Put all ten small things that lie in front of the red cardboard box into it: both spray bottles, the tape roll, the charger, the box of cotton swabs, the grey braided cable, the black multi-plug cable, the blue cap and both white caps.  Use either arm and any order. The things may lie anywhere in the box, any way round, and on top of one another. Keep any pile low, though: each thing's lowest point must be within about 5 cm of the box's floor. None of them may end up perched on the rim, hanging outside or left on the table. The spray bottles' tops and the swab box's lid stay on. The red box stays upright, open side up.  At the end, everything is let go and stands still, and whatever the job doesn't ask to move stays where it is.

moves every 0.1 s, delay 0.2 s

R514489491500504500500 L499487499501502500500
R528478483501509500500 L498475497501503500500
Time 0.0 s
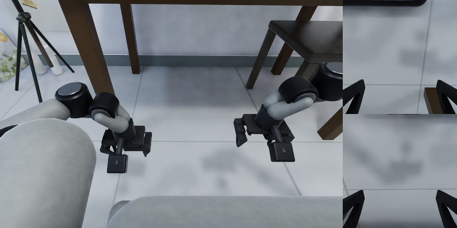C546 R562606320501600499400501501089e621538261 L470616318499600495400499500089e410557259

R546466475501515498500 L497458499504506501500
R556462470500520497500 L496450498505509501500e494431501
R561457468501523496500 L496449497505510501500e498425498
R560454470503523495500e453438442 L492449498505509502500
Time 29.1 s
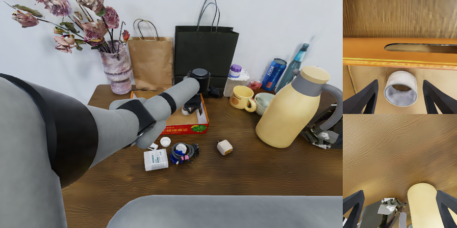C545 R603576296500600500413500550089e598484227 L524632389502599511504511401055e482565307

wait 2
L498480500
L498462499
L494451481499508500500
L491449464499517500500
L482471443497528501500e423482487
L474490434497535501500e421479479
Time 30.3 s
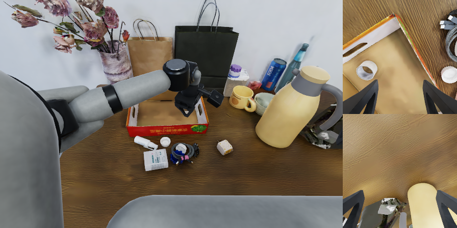C545 R603576296500600500413500550089e598484227 L520611361510599506447510416055e445557299

L481505441495541500500e471471480
L481500444497542500500
L484496447498542498500
L484498444497541499500
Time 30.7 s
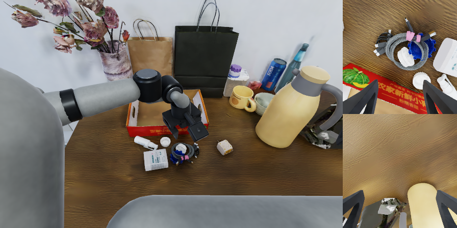C545 R602576296500600500413500550089e598484227 L513614336511599493408507461055e431550290

L484500440496541499500
L484499440497542498500
L483499438498541499500
L483500434497541499500
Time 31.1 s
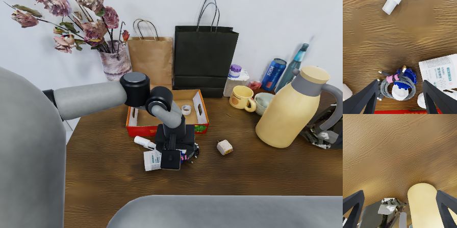C545 R602576296500600500413500550089e598484227 L508613314507599484402510519055e426545285

L485504441498534499500
L486510452499526500500e497500493
L491517469498513500500e499505495
L497519483498504500500
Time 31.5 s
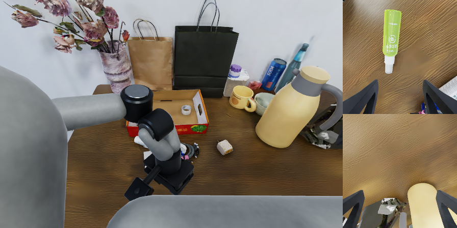C545 R602576296500600500413500550089e598484227 L502614290499598481425512565055e424545283

L499512498
L500504497
hold
hold
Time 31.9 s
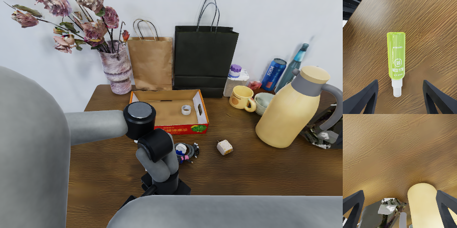C545 R602576296500600500413500550089e598484227 L501620284497598480431513571055e424548281

L500512493498498500500
L501524487496496501500
L501531485496497501500
L501529488
L503521489
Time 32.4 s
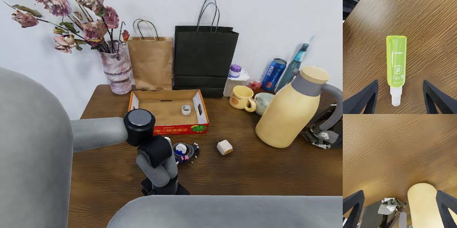C545 R602576296500600500413500550089e598484227 L500625282497598478429513569055e424552280

L502515492
L502507495499500499460
L501503497499500500460
L501500498499500500460
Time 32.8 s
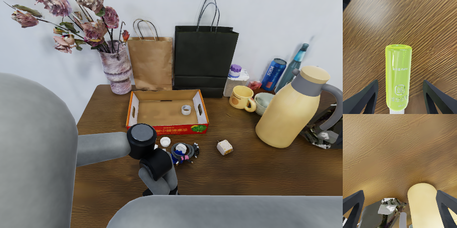C545 R602576296500600500413500550089e598484227 L500633279497597477428514568049e424558278

L500500500500500500472
L500500500500500500473
L500500499500500500473
L500500499500500500473
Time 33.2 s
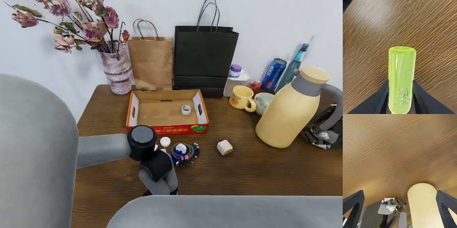C545 R602576296500600500413500550089e598484227 L501634279498597476428515568027e424558278

L500485503
L500471507
L500458512
L497455514
L497472509
L497490505
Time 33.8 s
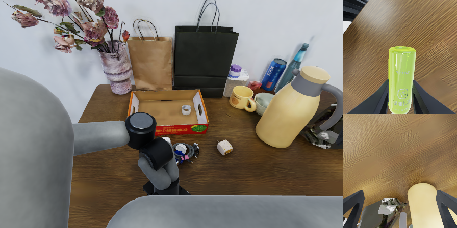C545 R602576296500600500413500550089e598484227 L502623281499597475429517568027e424552280

L498499500
L498499500
L498500500
hold
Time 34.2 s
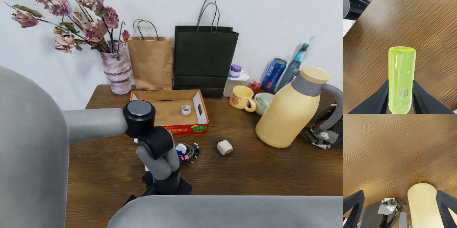C545 R602576296500600500413500550089e598484227 L501618283499597476429516568027e424546281

hold
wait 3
L498488515499491501490
L496477531499482501490
L491479554501470502490
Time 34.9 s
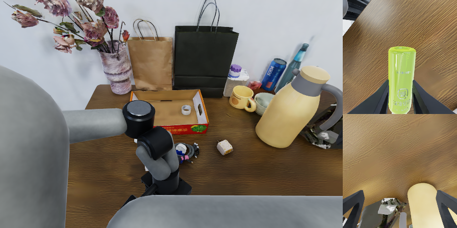C545 R602576296500600500413500550089e598484227 L501617282498597475427516567027e423545281

L489487565501461503490
L489495562499457502490
L491497559499457501490
L491497557500458501490
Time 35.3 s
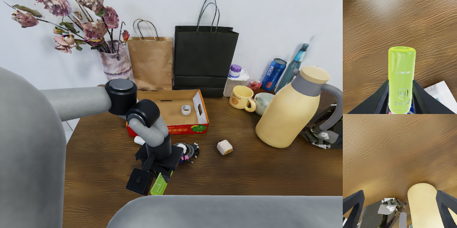C545 R602576296500600500413500550089e598484227 L498612302505597475405513529027e421538279

L491497556500458502490
L492496555500458502490
L493496555500458501490
L494496555500459501490
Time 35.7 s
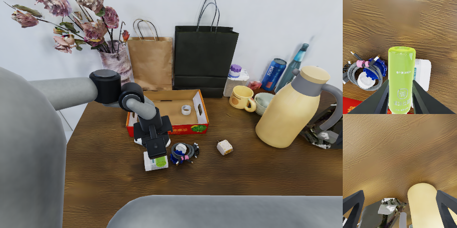C545 R602576296500600500413500550089e598484227 L494612323515597480405509470027e420535278

L496495556501459501490
L497495558501459501490e509516516
L497494561501459501490e514520521
L497501562500459500490
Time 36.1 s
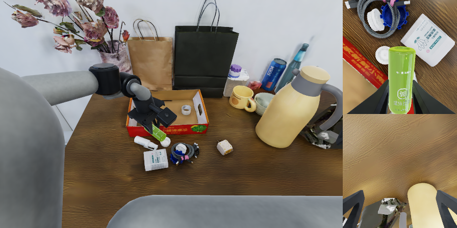C545 R602576296500600500413500550089e598484227 L489612344520597490439505421027e423537282

L498508560499461500490
L505523550499471499490
L510531543501480499490
L513539523501491499490
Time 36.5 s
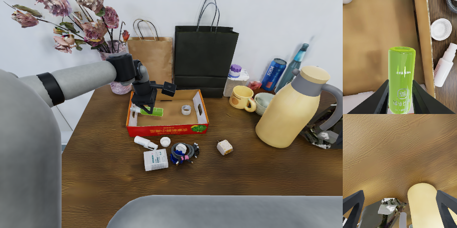C545 R602576296500600500413500550089e598484227 L484614368519598502492503400027e430545291

L513539509
L510527505
L508519505
L504507505502500500517
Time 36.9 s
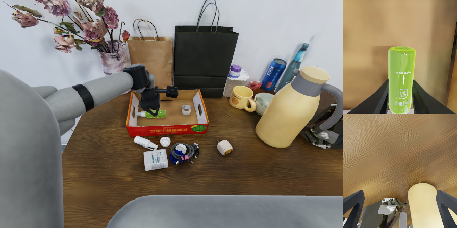C545 R602576296500600500413500550089e598484227 L487628376519598503505502400027e439555297

L502501504502500500517
L501498504502500500516
L501498505
L500498505
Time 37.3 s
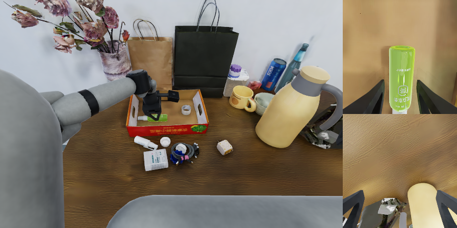C545 R602576296500600500413500550089e598484227 L488632376519598503505502400041e441557297

L501498505
L501498503
L501498502
L500498502
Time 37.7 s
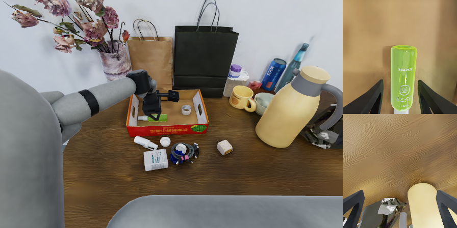C545 R602576296500600500413500550089e598484227 L488632376519598504505503400042e441557297

L500499501
L500499501
hold
hold
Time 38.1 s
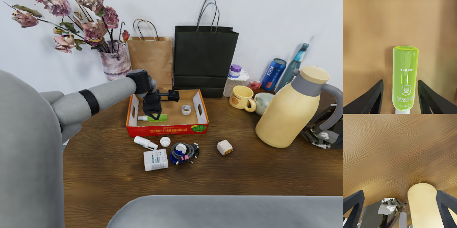C545 R602576296500600500413500550089e598484227 L488632377519598505505504400042e441557297

L497481500
L493462500
L509450489500507501500
L524449478501513503500
L547470464500523504519
L557489457499528505519
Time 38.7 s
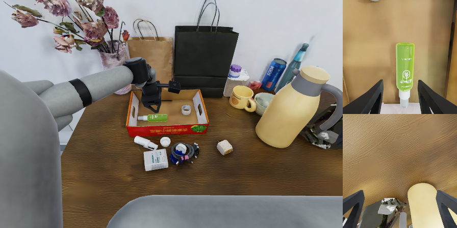C545 R602576296500600500413500550089e598484227 L490618376519598506499507400042e439551297

L559500458499531506512
L563498460500534506500
L563494465501535506500
L562495463501535506500
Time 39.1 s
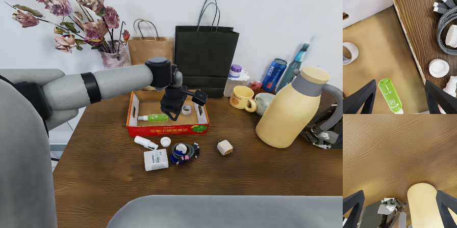C545 R602576296500600500413500550089e598484227 L512614360513599500461505408061e442546299

L561497462501533506500
L559499463501531506500
L553502468500525505500
L546505471500520505500
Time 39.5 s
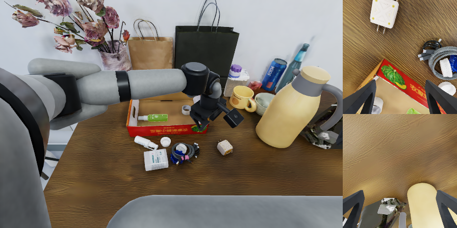C545 R603576296500600500413500550089e598484227 L537613346505600498423503436061e454545305

L525514482500510504500
L509520491500504502500
L498515499e504497500
L496509497e501495500
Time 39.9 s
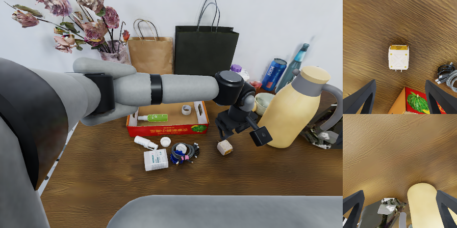C545 R603576296500600500413500550089e598484227 L553615338501600499411500455061e467547308

L498501497
L500498499
L500499498
L500499498
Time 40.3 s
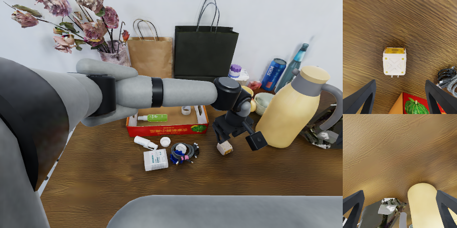C545 R603576296500600500413500550089e598484227 L552619338499600498411499455061e467547308

L499499498
hold
hold
hold
hold
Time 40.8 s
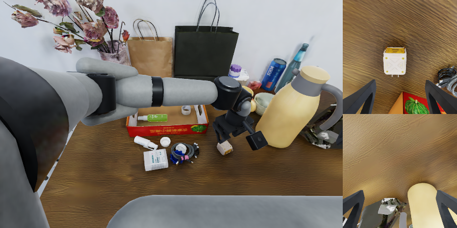C545 R603576296500600500413500550089e598484227 L552619337499600498411499455061e468547308

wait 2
L503514500500502500500
L506528501500504500500
L505537500500503500500
L503538496
L503527498
L502520499
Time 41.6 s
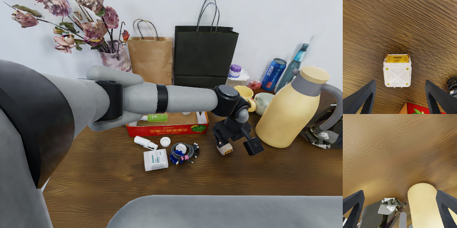C545 R603576296500600500413500550089e598484227 L553628338499600498410498457061e470550308

L502510499500501500460
L501505499500501500460
L501502499500501500460
L500502499501500500464
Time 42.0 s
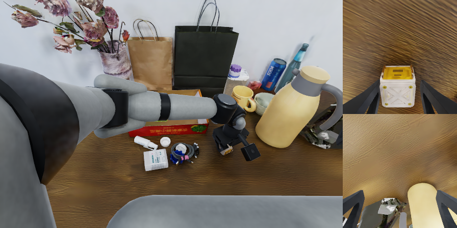C545 R603576296500600500413500550089e598484227 L553634338499600498410498457042e472554307

L500503500501500500464
L500503500500501500464
L500488499
L500473499
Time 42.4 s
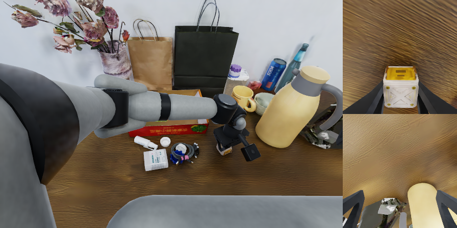C545 R603576296500600500413500550089e598484227 L553634338499600498409498458036e472554308

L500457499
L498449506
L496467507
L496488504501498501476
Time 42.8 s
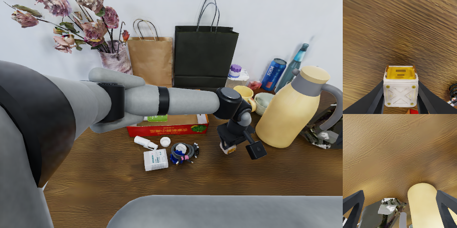C545 R603576296500600500413500550089e598484227 L555625336500600497408499460030e470550308

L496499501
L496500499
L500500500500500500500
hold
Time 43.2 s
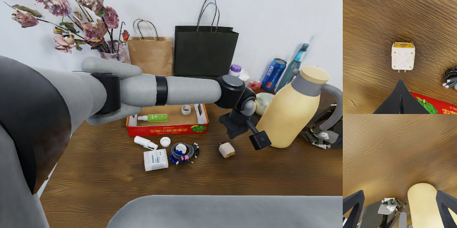C545 R603576296500600500413500550089e598484227 L555618338501600499409500459000e469546309

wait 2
L500500499500500500540
L500500499500500500540
L500500499500500500540
L500500500500500500534
L499500500500500500521
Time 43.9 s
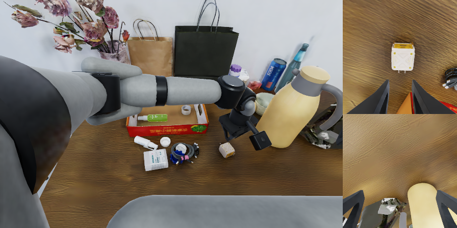C545 R603576296500600500413500550089e598484227 L555618338501600499409500459034e469547309

L500500500500500500510
hold
hold
hold
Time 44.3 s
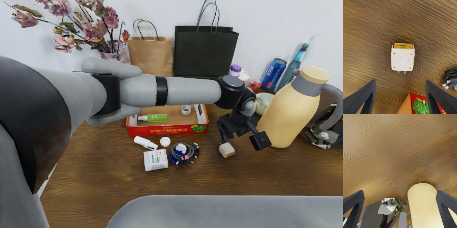C545 R603576296500600500413500550089e598484227 L555619338501600499409500459061e469547308

hold
L499512494499501501500
L499526487499503501500
L499535490
L503533496
L504523501
L504517499
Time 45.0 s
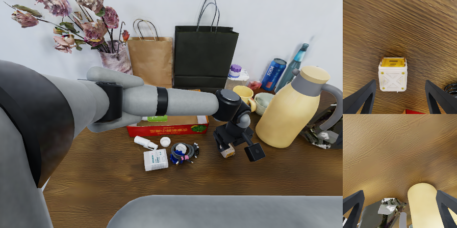C545 R603576296500600500413500550089e598484227 L553629334498600498408498460061e470551308

L504507500500501499460
L504500501501501499460
L503498501501500499460
L503498502501500499464
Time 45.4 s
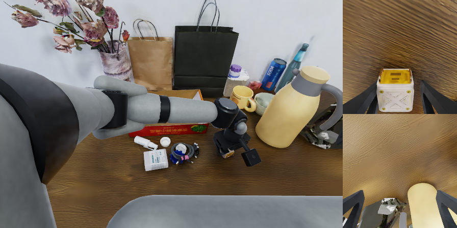C545 R603576296500600500413500550089e598484227 L553635334499600497408498460042e472554307

L502498502501500499464
L503498501501501499464
L502484501
L501469501
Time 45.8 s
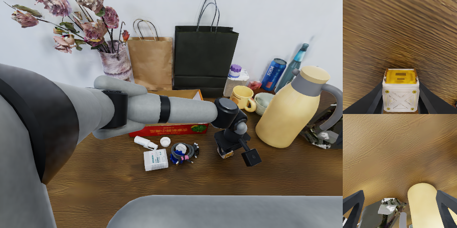C545 R603576296500600500413500550089e598484227 L554635334499600498408498460036e471554307

L500456501
L496451506
L495469506
L496487504
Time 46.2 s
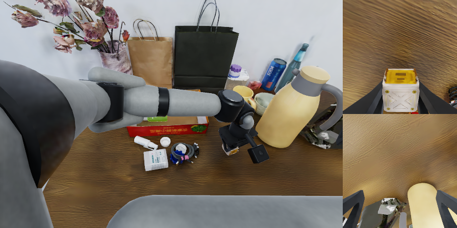C545 R603576296500600500413500550089e598484227 L556625333501600498407500463036e470550308

L496498501
L496499500
L497499500
L497499501
L498499501
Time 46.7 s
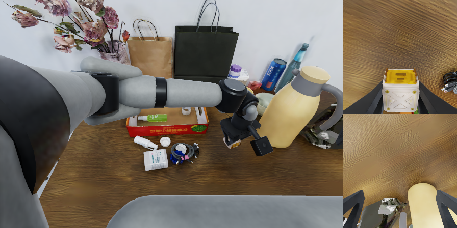C545 R603576296500600500413500550089e598484227 L555619334501600499407500463036e469546308

hold
hold
hold
hold
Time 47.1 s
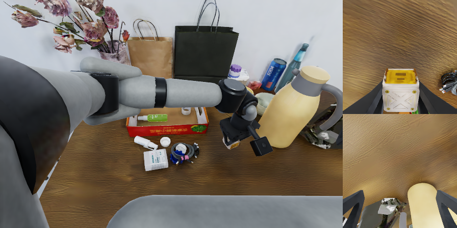C545 R603576296500600500413500550089e598484227 L555619334500600499407499462036e468546308

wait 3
L487488506499501500490
L475476513499503500490
L455478525500507500490
L444487530500510500490
L436498531498510501490
L436500532498510500490
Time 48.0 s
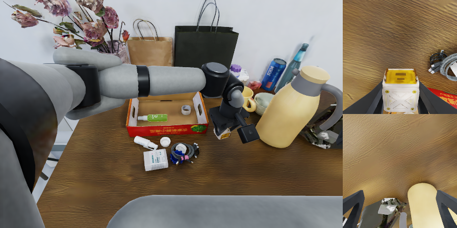C545 R603576296500600500413500550089e598484227 L543612340500600496405499469036e460542307

L439499533499510499490
L440500531498510499490
L440505530498510499490
L441508529498510499490
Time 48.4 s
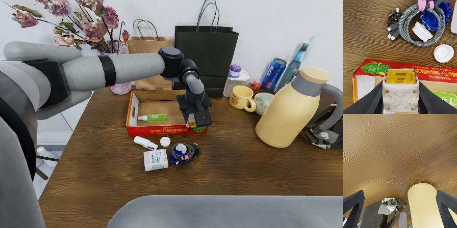C545 R603576296500600500413500550089e598484227 L518612352498600493401497484036e449539304

L454526520499507500490
L468540512499504500490
L491545499498504498490
L503542494498502498490
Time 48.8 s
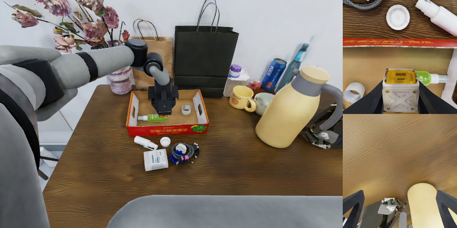C545 R602576296500600500413500550089e598484227 L495617364497600493400496493036e447541303

L508529495
L508520497
L503510497500501499517
L500503497500502499517
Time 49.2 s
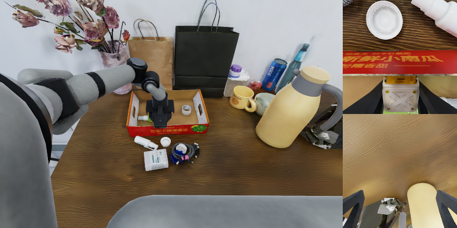C545 R602576296500600500413500550089e598484227 L493631363497600491400497495036e450549304

L500501497500501499516
L501501498
L501501498
L501502498
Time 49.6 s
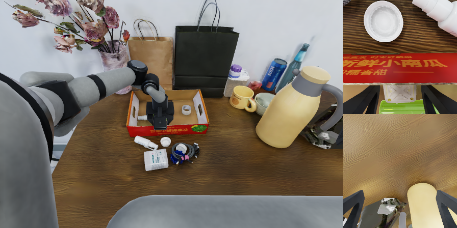C545 R603576296500600500413500550089e598484227 L493632363498600491400497495051e450550304

L501502498
L501502498
L501501498
hold
hold
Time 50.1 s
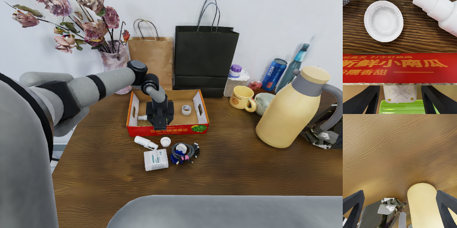C545 R603576296500600500413500550089e598484227 L493632363498600491400498495051e449550304

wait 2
L497480502
L495460504
L494451494502487503500
L496452482504473505500
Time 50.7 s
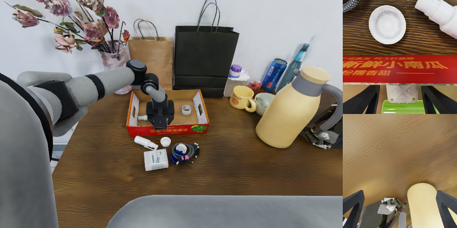C545 R602576296500600500413500550089e598484227 L494630362500599490400500495051e448548302

L495471467503463507525
L492484468503457508525
L494491468503456508515e480486479
L496493469503457507500e489493487
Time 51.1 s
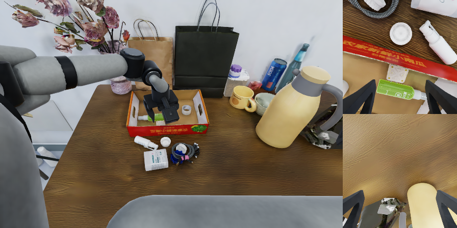C545 R602576296500600500413500550089e598484227 L494615355498600495410496456067e437535295

L496495470503457507500
L496500466502456507500
L501498467503457506500
L506495469504458505500
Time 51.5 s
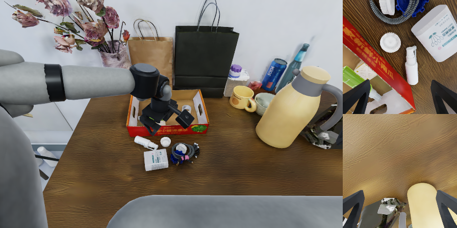C545 R602576296500600500413500550089e598484227 L492613343490600497455493411075e433532291

L506499466504459505500
L517503464501465499500
L506505473500477503500
L501507488502483502500e513493509
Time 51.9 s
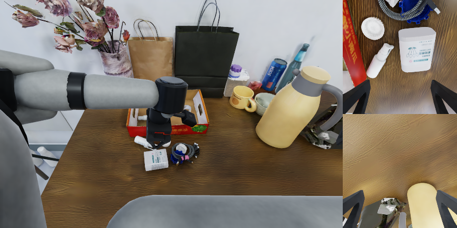C545 R602576296500600500413500550089e598484227 L491613330485599495513497401075e437535295

L498511489502486503500e510496507
L502506493501490501500e508498505
L503502497501494501500
L503499501
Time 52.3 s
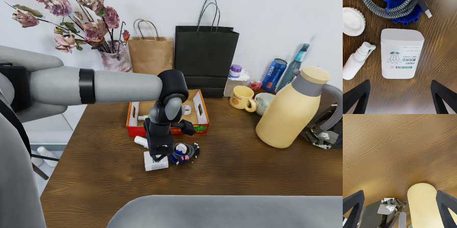C545 R602576296500600500413500550089e598484227 L490618325484598493528498404075e440536297

L503499500
L502498500
L502498500
L502499499
